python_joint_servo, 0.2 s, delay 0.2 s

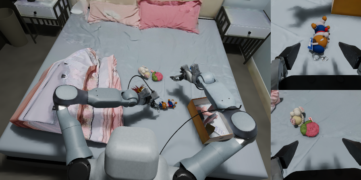R joints -126 -41 79 71 97 -22 -26, 728 -258 160, 62 46 -64, 60 -80 0, 96. L joints 135 64 -93 -103 -106 18 -7, 512 -155 98, 35 -69 -64, -89 -45 0, 80. Camera -95 -9 1115, 56 3 -83, 8 -100 2
right.servo_j([-2.203, -0.714, 1.380, 1.240, 1.699, -0.390, -0.448])
right.gripper.move(0.096)
left.servo_j([2.361, 1.112, -1.624, -1.794, -1.847, 0.320, -0.125])
left.gripper.move(0.080)

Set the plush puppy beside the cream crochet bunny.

right.servo_j([-2.117, -0.611, 1.339, 1.246, 1.617, -0.418, -0.562])
left.servo_j([2.372, 1.146, -1.623, -1.755, -1.833, 0.325, -0.093])
